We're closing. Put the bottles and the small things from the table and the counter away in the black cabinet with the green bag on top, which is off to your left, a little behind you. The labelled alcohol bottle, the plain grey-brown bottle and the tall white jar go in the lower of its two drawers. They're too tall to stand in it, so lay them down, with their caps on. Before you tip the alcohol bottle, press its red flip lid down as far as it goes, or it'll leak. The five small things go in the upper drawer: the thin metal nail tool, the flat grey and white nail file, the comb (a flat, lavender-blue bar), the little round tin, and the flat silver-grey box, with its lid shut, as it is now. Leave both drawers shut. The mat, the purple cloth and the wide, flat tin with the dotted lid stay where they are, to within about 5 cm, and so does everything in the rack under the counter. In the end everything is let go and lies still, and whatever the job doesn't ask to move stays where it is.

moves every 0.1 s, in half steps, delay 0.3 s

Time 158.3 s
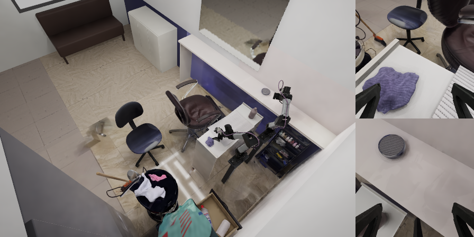C556 R770894584520576562595500469089 L602950510423553536541497591089

L678476630514586507500
L688476622514586507500
L695468623519584507500
L702464615520584506500
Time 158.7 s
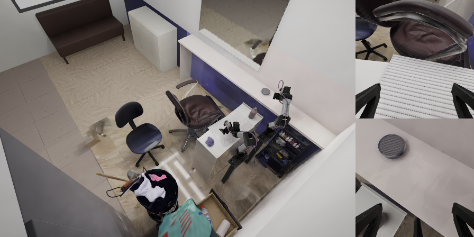C556 R770894584520576562595500469089 L626948530444548568575494566089

L709468605520582506500
L715476587520582506500
L720484573520580506500
L720494554520578506500
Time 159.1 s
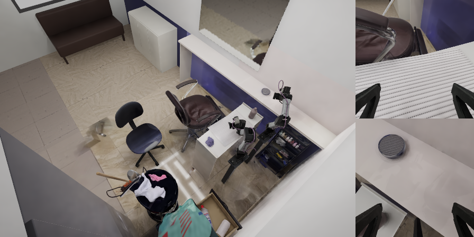C556 R770894584520576562595500469089 L657947546478545587596494527089

L717500539523574507500
L675498524521560503500
L635496514519546502500
L576486511515528499500
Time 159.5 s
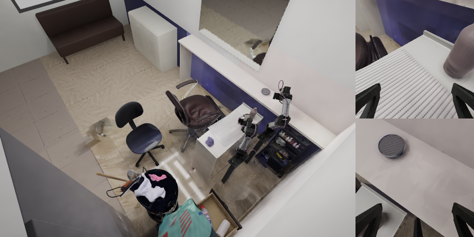C556 R770894584520576562595500469089 L691948556514540591599497486089

L536484512513514499500
L518486509508508498500
L512492507506506499500
L512494507505504497500
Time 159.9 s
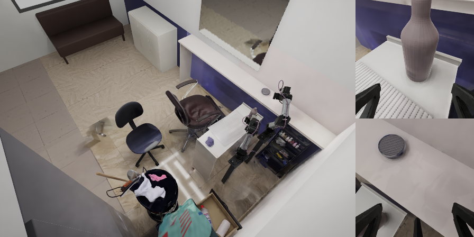C556 R770894584520576562595500469089 L711950557534535587593500464089

L511494508505504497500
L510494506
L506496504
L503498501
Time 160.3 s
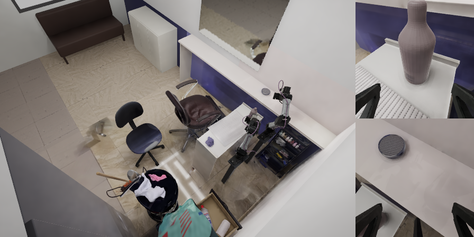C556 R770894584520576562595500469089 L712949558535534587593501462089

hold
hold
hold
hold
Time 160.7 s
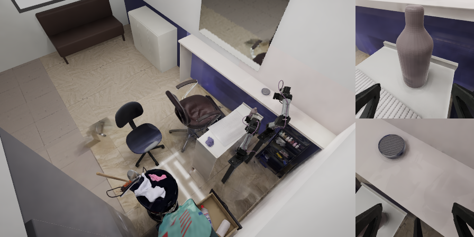C556 R770894584520576562595500469089 L713948559537531587592500461089

L502504508
L506508517
L512512539
L517518554
L518524567
L518530571
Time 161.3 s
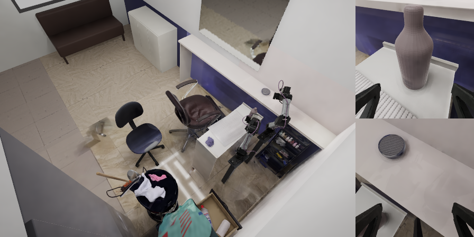C556 R770894584520576562595500469089 L714949560537531588592500461089

L516534563493500503500
L517536554493500503500
L510532535491500504500
L504530522491500504500
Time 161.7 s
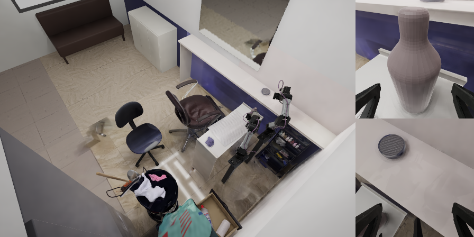C556 R770894584520576562595500469089 L718950572537528588592500461089

L495524509491498504500
L494520505493498503500
L492518502493498503500
L492518502493498503500
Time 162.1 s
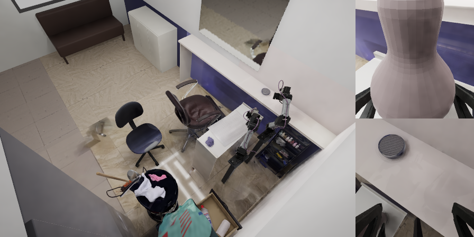C556 R770894584520576562595500469089 L721953578538529588592500460089

L491516500495498503500
L491516500495498503500
L493514499
L496510500
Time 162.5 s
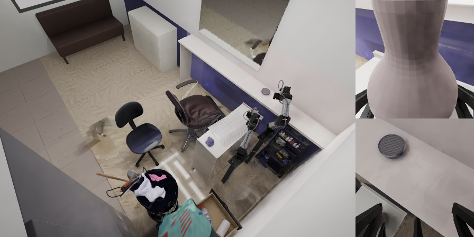C556 R770894584520576562595500469089 L721953578538530588592500460089

L497506499
hold
hold
L498498501500500500460
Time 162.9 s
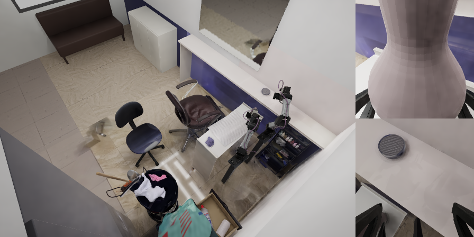C556 R770894584520576562595500469089 L720955578537532587592500461089

L498500501500500500460
L498498501500500500460
L498498501500500500460
L498498501500500500460
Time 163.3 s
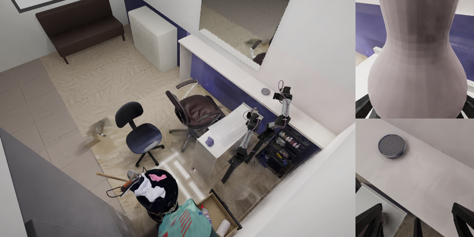C556 R770894584520576562595500469089 L720955578537532587592500461069

L498498501500500500460
hold
hold
hold
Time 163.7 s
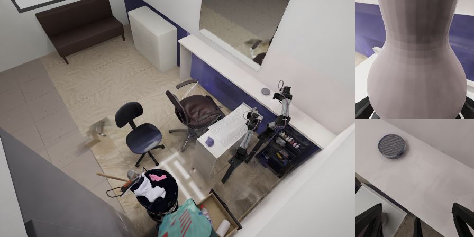C556 R770894584520576562595500469089 L720955578537532587592500461066

hold
L500486500
L500476500
L488438499497498504490
L479400497495498504490
L424376485482496513490
L381352477477494517490
L332372457468490522490
L305414437461488525490
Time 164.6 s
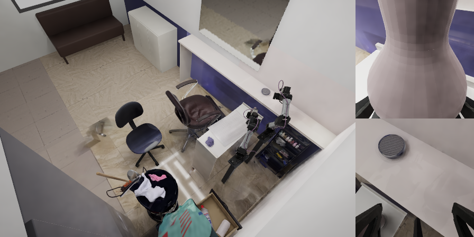C556 R770894584520576562595500469089 L717954577535541584592501462066

L303474409448488525490
L312516387438490523490
L328528364435490517490
L338520353440492513490
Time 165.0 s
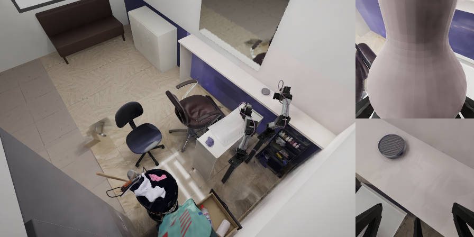C556 R770894584520576562595500469089 L682938571517562576596506473066

L348506342443490507490
L355504332445490501490
L369504316445488495490
L380504307444488489490
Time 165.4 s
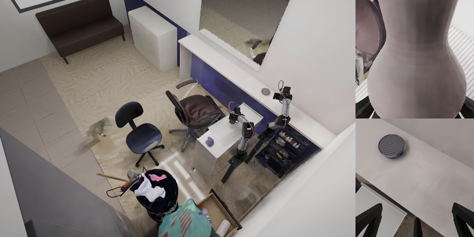C556 R770894584520576562595500469089 L649946550503587549599506484066

L398498296445486482490
L408492289447486476490
L420482288452486469490
L425474288458486467490
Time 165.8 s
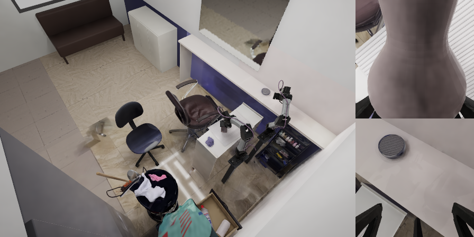C556 R770894584520576562595500469089 L626949525500597524600501497066

L431474287465486463490
L440484283467488458490
L452492280474490459490
L457494282481492460490
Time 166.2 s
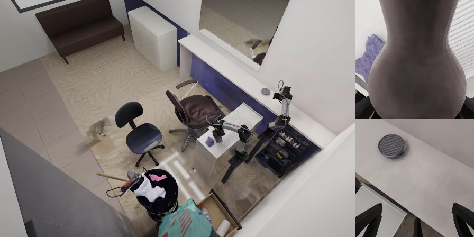C556 R770894584520576562595500469089 L605948493509599503598490517066

L467500284489494468490
L470506286494496472490
L481516290497498479490
L486524292499500483490
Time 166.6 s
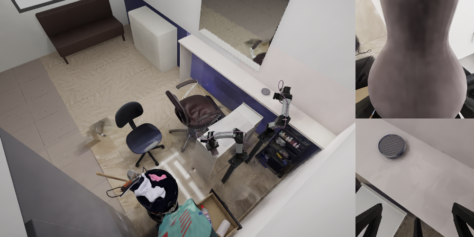C556 R770894584520576562595500469089 L589949456524597496591479536066

L499532295498502490490
L501540296496502495490
L508546297492502502490
L510550296489502505490
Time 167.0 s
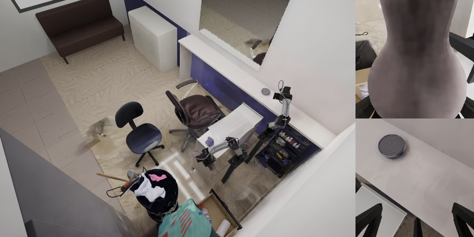C556 R770894584520576562595500469089 L580956414529596497584476549066

L517556297484500508490
L524560297480500509490
L531566298476500509490
L535572298472500511490
